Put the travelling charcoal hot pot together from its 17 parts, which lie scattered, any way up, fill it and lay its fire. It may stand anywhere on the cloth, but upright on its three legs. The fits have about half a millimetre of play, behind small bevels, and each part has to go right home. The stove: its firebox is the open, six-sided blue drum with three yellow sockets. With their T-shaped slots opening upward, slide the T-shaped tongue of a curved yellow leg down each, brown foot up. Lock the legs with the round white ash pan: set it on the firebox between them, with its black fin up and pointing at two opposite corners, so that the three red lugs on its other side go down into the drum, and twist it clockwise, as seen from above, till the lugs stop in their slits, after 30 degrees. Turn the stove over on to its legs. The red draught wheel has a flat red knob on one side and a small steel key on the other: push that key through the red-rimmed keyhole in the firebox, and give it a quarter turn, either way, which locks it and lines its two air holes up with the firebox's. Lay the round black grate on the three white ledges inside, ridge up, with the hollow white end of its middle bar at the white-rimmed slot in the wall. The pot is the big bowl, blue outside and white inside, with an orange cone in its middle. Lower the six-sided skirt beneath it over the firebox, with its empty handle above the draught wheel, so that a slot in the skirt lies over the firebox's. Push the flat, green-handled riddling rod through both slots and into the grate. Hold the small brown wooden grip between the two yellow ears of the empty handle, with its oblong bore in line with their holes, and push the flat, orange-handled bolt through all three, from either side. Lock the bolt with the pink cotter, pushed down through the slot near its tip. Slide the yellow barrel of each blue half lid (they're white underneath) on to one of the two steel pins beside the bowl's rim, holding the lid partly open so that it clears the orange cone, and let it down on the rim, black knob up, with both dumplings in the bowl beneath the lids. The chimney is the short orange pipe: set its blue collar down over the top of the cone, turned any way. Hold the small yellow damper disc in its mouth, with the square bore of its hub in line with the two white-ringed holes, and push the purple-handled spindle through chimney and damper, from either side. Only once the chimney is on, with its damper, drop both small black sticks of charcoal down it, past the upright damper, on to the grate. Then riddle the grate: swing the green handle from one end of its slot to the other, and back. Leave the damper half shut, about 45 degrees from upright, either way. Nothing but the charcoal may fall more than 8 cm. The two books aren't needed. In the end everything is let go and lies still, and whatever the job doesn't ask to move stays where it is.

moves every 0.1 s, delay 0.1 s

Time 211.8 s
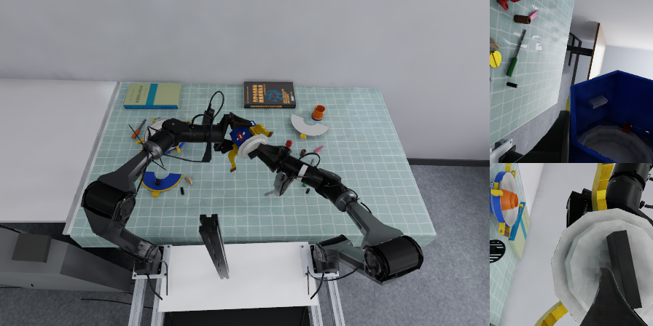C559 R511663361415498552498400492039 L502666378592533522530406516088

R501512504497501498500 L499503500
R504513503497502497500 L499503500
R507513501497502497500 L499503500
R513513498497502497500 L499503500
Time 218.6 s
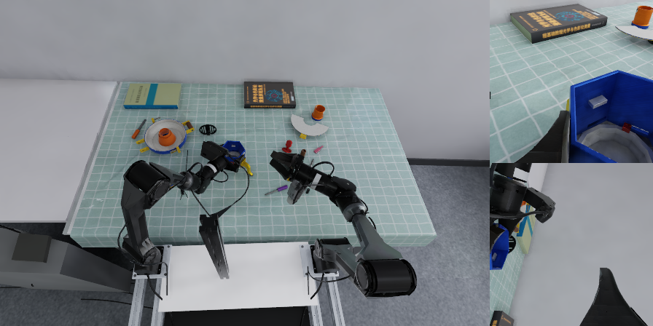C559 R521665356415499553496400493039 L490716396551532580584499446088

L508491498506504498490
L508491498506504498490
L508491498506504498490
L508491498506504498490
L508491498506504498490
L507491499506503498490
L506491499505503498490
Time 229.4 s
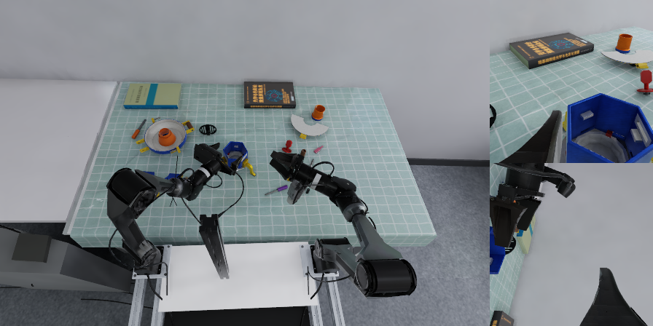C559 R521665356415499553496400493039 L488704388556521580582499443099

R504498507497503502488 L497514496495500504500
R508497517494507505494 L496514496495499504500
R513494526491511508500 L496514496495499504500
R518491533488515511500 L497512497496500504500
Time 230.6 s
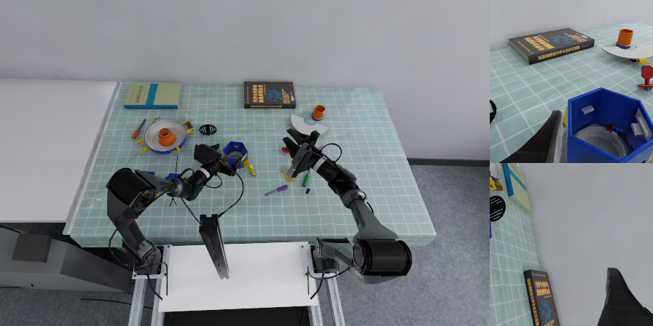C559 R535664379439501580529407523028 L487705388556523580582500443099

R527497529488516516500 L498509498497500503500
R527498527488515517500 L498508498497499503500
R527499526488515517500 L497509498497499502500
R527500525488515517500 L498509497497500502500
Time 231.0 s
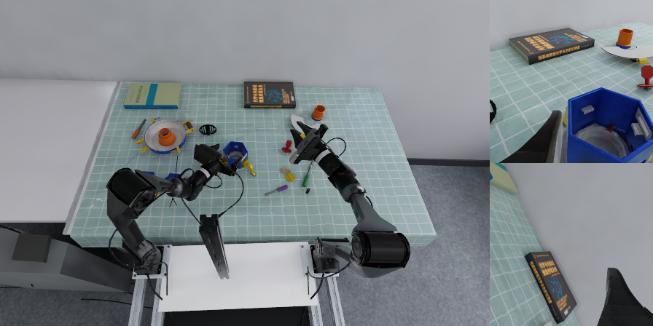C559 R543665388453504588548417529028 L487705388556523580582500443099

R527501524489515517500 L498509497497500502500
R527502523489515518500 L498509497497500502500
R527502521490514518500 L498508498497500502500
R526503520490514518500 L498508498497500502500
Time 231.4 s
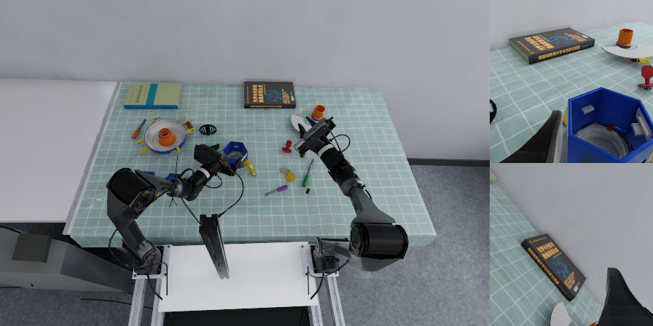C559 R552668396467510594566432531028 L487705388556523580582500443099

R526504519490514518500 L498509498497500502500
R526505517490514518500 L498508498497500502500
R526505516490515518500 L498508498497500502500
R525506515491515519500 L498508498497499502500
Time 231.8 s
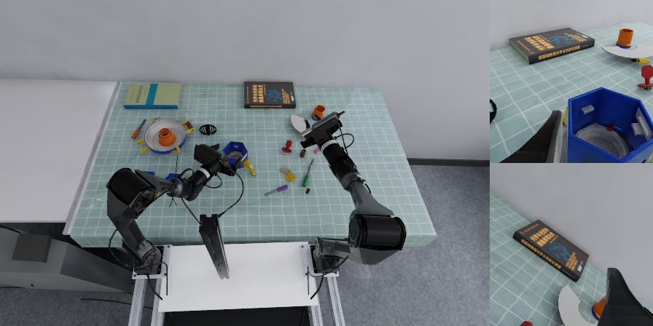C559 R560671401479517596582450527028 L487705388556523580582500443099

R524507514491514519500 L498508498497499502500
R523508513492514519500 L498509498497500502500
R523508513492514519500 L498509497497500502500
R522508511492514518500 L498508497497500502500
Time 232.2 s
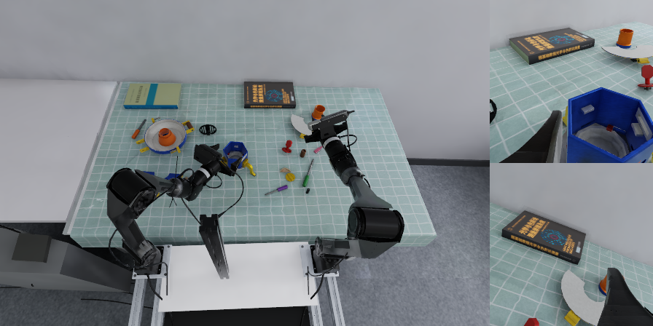C559 R567675405490525596594470517028 L487705388556523580582500443099

R522509510492514519500 L498508498497500502500
R521510509492514519500 L498508498497500502500
R520510509492514519500 L498508498497499502500
R519511508492514519500 L498508498497500502500
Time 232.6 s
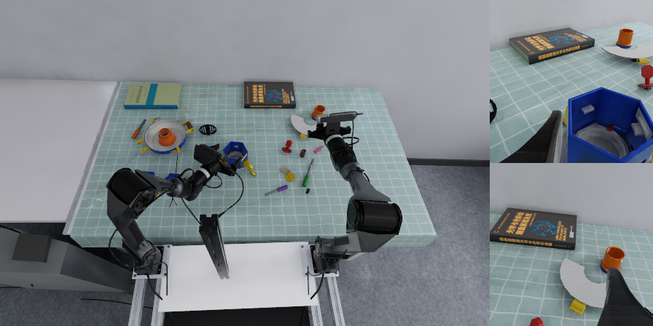C559 R574681408499534594599491504028 L487705388556523580582500443099

R518511507493514519500 L498508498497500502500
R516511506493514519500 L498508497497500502500
R515511505493514518500 L498509498497500502500
R511505504496510512500 L498508498497500502500
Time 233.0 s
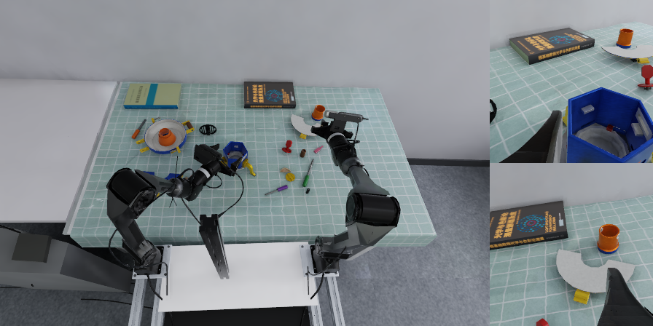C559 R579687410506544590599511488028 L487705388556523580582500443099

R510505503497509511500 L498508498497500502500
R509504503497508511500 L498509498497499502500
R508504503497508510500 L498508498497499502500
R506501503498506508500 L498508498497500502500
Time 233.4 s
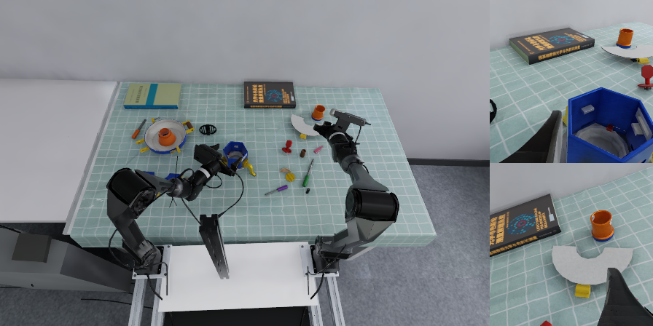C559 R582690410509550586595523477028 L487705388556523580582500443099

R505500502499505507500 L498509497497500502500
R505501502499506507500 L498509497497500502500
R506501502498506508500 L498508498497500502500
R506502503498507509500 L498508498497500502500
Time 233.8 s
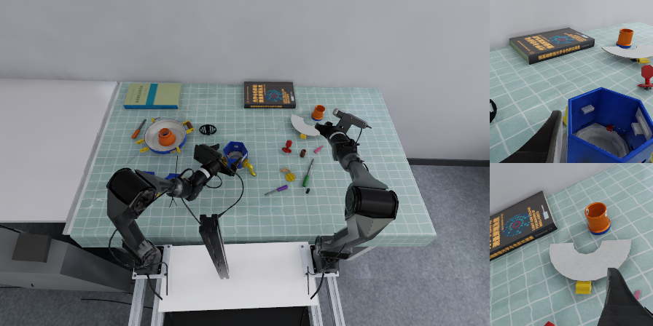C559 R583693410510554584591529470028 L487705388556523580582500443099

R505501503498506507500 L498508498497500502500
R503498502500504504500 L498508498497500502500
R502496502 L498508498497500502500
R502494502 L498508498497500502500
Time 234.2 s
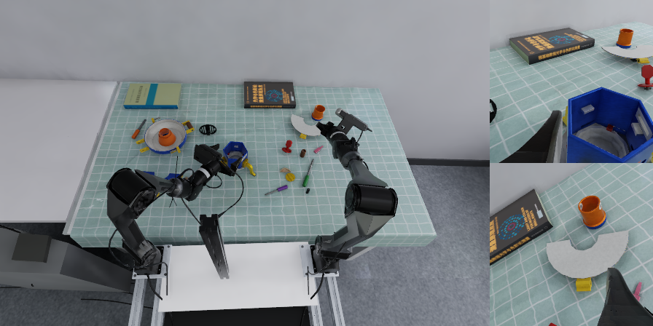C559 R584695410510557581587535464028 L487705388556523580582500443099

R502494502 L498508498497499502500
R502494502 L498508498497500502500
R501494502 L498507498
R501494502 L499506498
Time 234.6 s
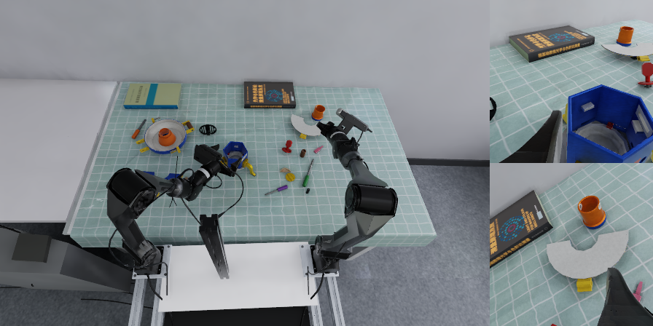C559 R584695410510557581586536464028 L487706387556524580582500443099

R501494502 L499505499
R501494502 L499505499
R501494502 L499505499
R501494502 L499505499
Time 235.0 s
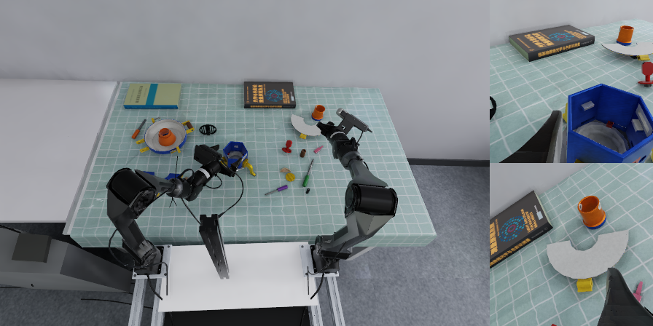C559 R584695411510557581586536464028 L487706387555525579582500443099

R501495501 L499505499
R501497501 L499505499
R500497500 L499504499
R500497500 L499503499
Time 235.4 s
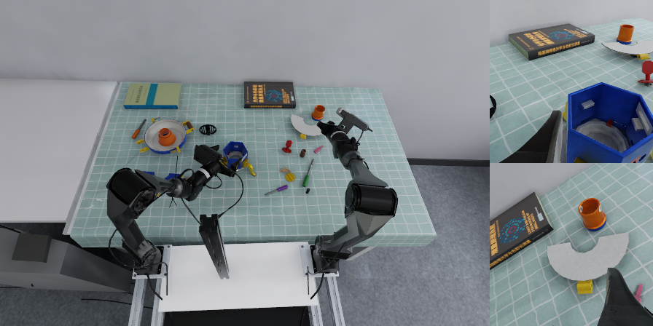C559 R585694411511557582586536464028 L487706387555525579582500443099

R500498500 L499502499
R500497500
R500497500
R500497500
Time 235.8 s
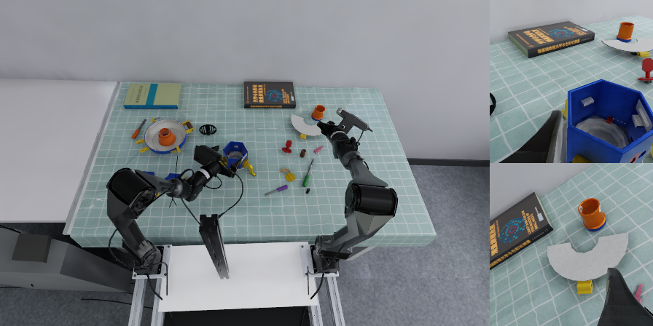C559 R585694411511557582586536464028 L487707387555526579582500443099

R500497500
R500497500
R500498500
hold
R502504500498504506500
R505510500495509512500
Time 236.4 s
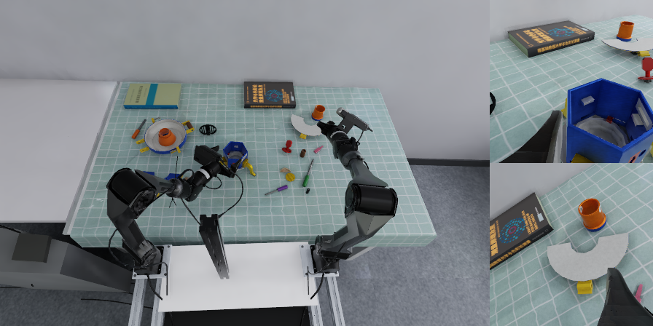C559 R585694411511557582586536464028 L487707387555526579582500443099

R506516500493512517500
R506522499491514520500
R505523498491514520500
R504523498491514520500
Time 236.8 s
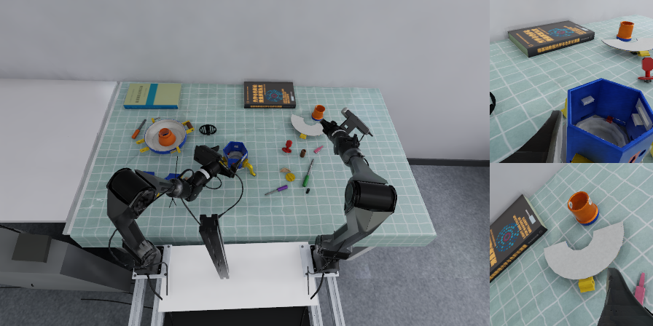C559 R587698411511563577574546451028 L487707387555526579582500443099

R502522498492514520500
R501521498492514520500
R499521497491514520500
R498520497491514520500
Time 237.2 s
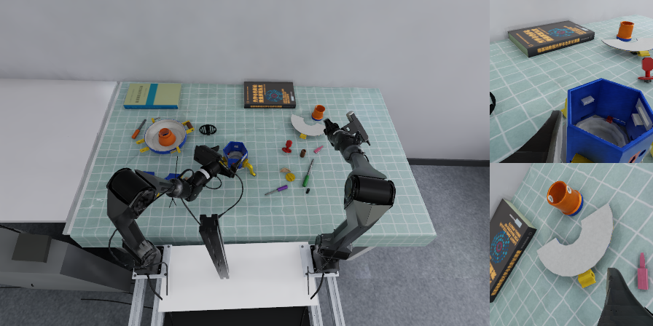C559 R588704410508572569555555437028 L487707387555526579582500443099

R497520497491514520500
R496520497491514520500
R494520497491514520500
R493519496491514520500
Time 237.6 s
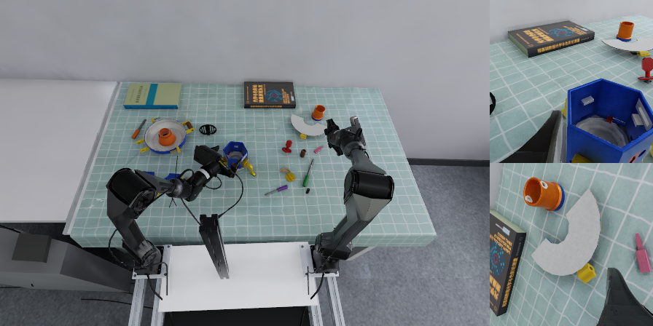C559 R587709410503578562532558425028 L487707387555526579582500443099

R492518496491514520500
R491517497491514520500
R490516497491514520500
R490516497491514521500
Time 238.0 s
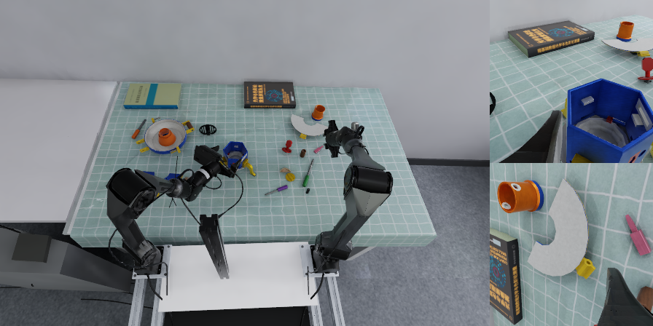C559 R585714409495583555508555417028 L487707387555526579582500443099

R489515497491514521500
R487514497491514521500
R486512497491513521500
R485511497490513521500
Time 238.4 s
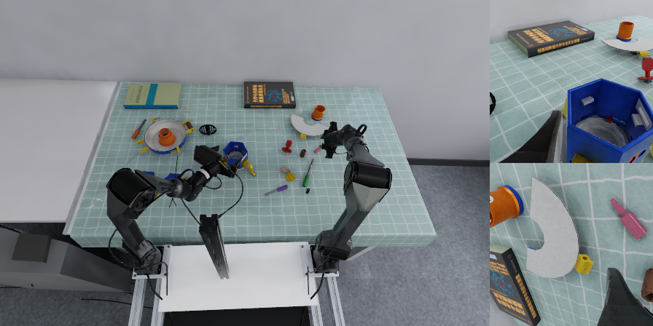C559 R582718409485586550484547413028 L487707387555526579582500443099

R485511498490513521500
R484510498490513521500
R484509499490513521500
R483507499490512521500
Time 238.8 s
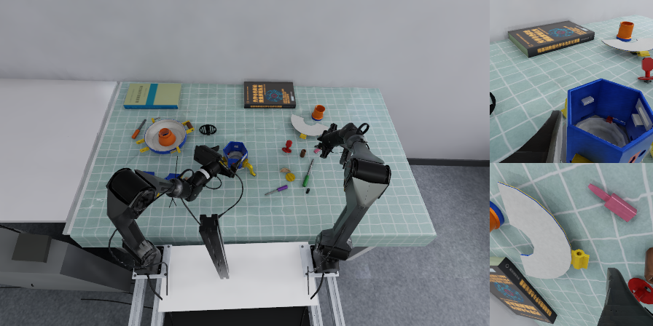C559 R578720409474586545462534414028 L487707387555526579582500443099

R482506499490512521500
R482505499489512522500
R481503499489512522500
R481502500489512522500
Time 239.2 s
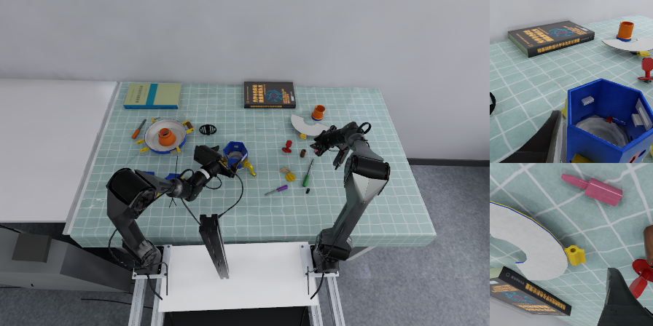C559 R574722410462583541446516418028 L487707387555526579582500443099

R481500501489511522500
R481499501489511522500
R482497502489511523500
R482496502489511523500
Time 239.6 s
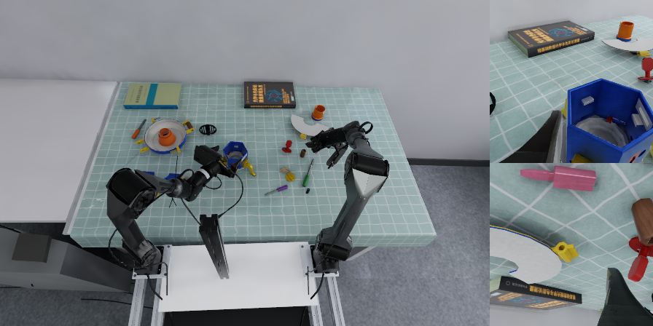C559 R569721411450578539434495425028 L487707387555526579582500443099

R483495503489510522500
R484495502490508520500
R486495502492506517500
R487494502492506517500
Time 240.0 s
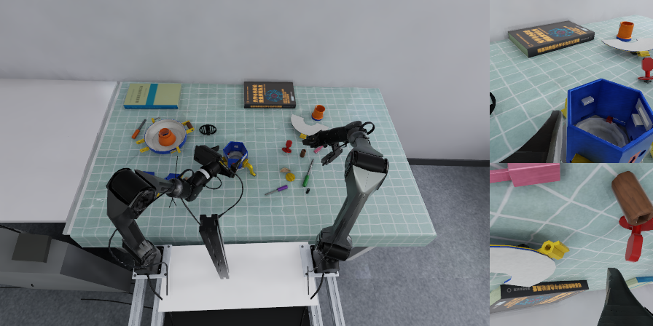C559 R565720412439570538430474434028 L487707387555526579582500443099

R487493503492507518500
R488493502492506516500
R490494501494504513500
R493496500496502509500
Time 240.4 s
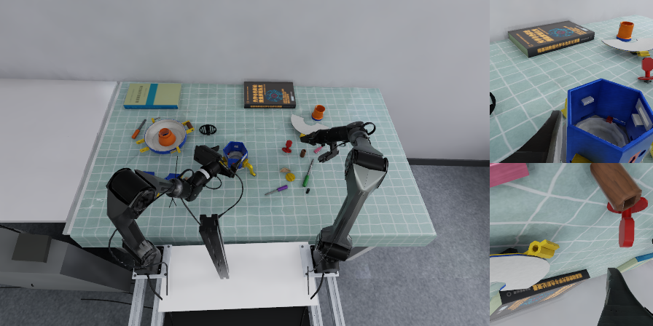C559 R563718414432563538430460441028 L487707387555526579582500443099

R494498499497501506500
R495499498498501505500
R495499498498500504500
R495500498498500504500
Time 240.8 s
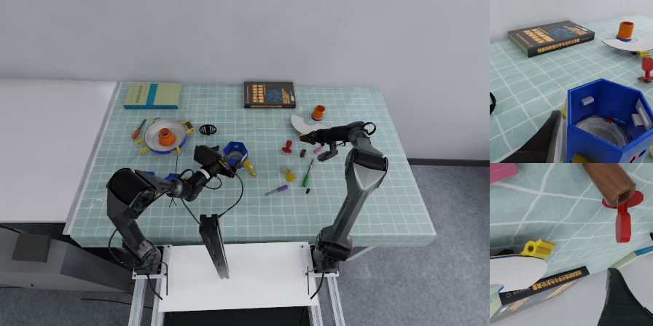C559 R562717414431561538431457442028 L487707387555526579582500443099

R496500498498500504500
R496500498498500504500
R496500498498500504500
R496499498499500503500
R495499498499500503500
R496500498499500503500
R496500498499500503500
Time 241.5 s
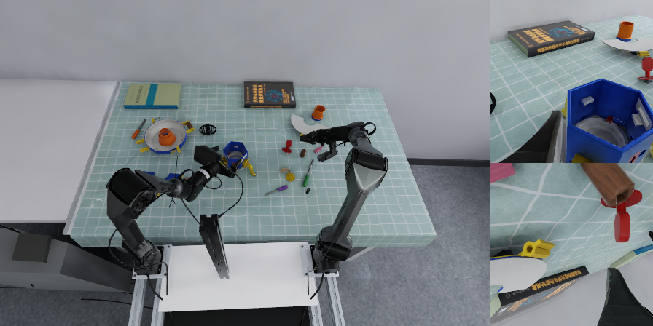C559 R562717414430561538431456443028 L487707387555526579582500443099

R496500498
R497500498
R497501497
R494503497
R492505497
R488510496
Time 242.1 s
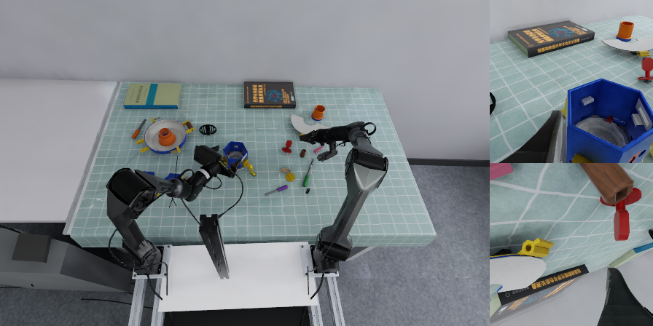C559 R562717414430560538431455443028 L487707387555526579582500443099

R486515496499499501500
R483519498
R482521499
R487516499
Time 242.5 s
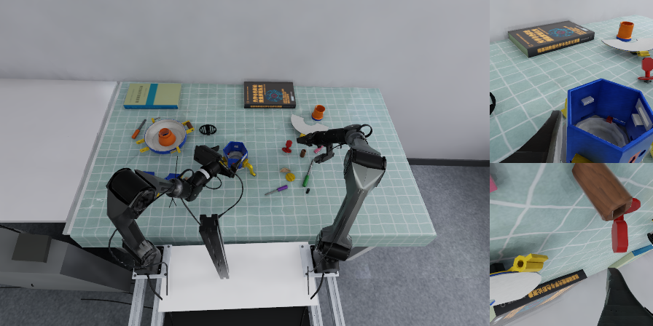C559 R559721413429560537432454443028 L487707387555526579582500443099

R488514501
R488513502
R488512502
R488511501
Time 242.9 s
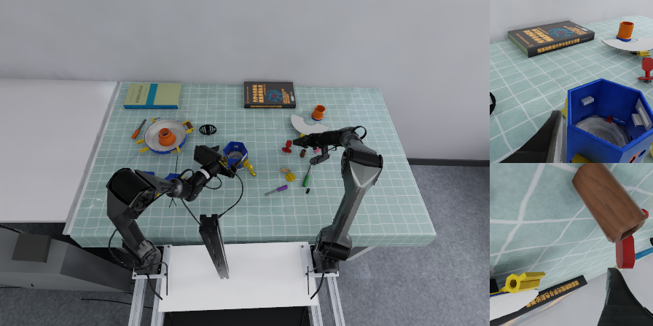C559 R556725414429560537432454443028 L487707387555526579582500443099

R489509501
R490509501
R492508501
R492508501
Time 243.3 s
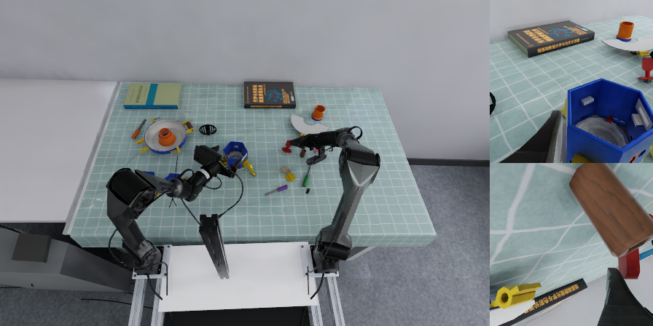C559 R553727415429560537432454443028 L487707387555526579582500443099

R491508501
R492506502
R493505501
R495504501
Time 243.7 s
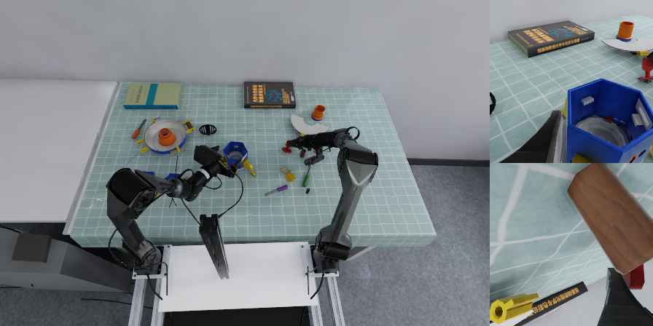C559 R552728415429560537432454443028 L487707387555526579582500443099

R496502501
R497502500
R497502500
R497502500
R497502500
R497502500
R497502500
R497502500
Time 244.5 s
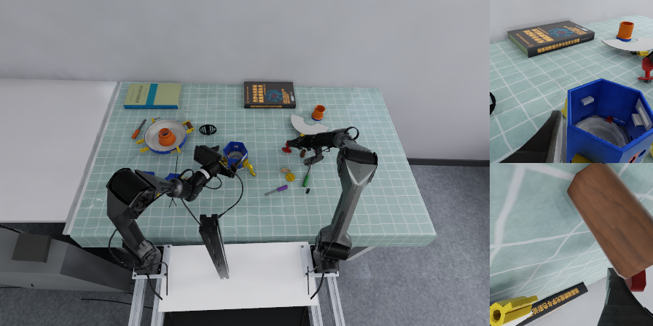C559 R551729416429560537432454443028 L487707387555526579582500443099

R498502499
R499502499
R499502499
R499502499
R499502499
R499501499
R499501499
R499501499
R499501499
R499501499
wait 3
R500501500500499500472
R500500500500499500472
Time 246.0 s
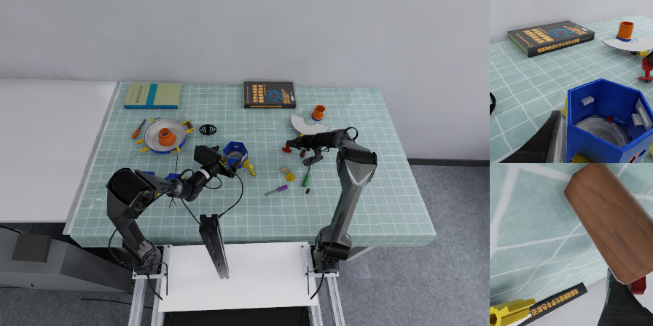C559 R551729416429560537432454443021 L487707387555526579582500443099

R500500500500500500486
R500499500500500500491
R500499500500499500491
R500500500500499500491
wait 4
R502496500
R503494500500500500491
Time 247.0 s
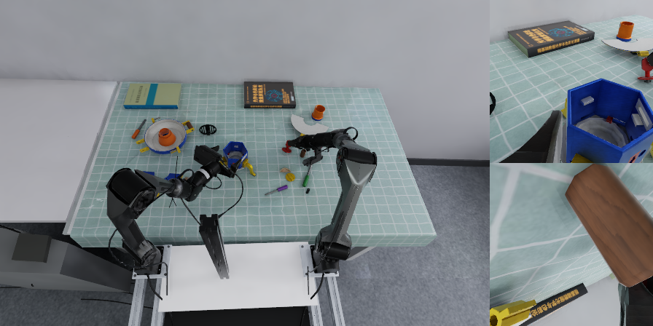C559 R551729416429560537432454443010 L487707387555526579582500443099

R505486498
R505479497
R505473497
R506469498
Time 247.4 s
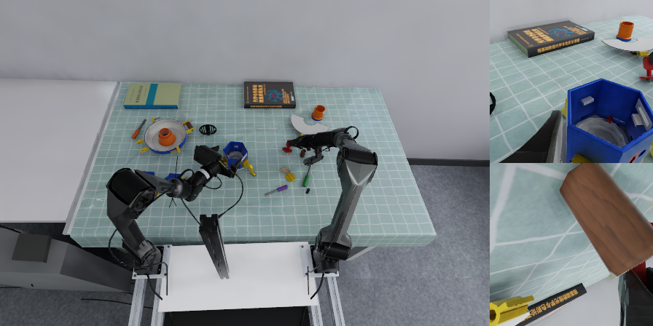C559 R551727415429560536432454443010 L487707387555526579582500443099

R506473498
R505478498
R504485498
R503489499
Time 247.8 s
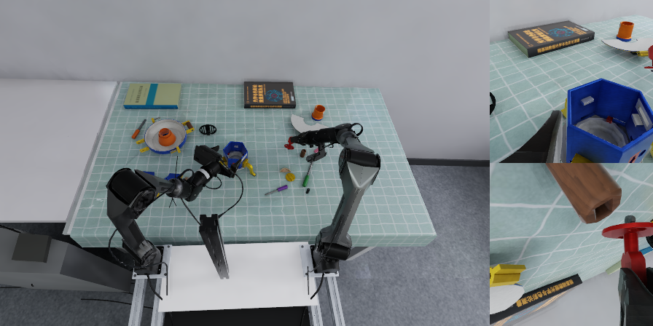C559 R552721415429560536432454443010 L487707387555526579582500443099

R502491499
R502491500
R502491500
R502491500
R502491500
R502491500
R502493500
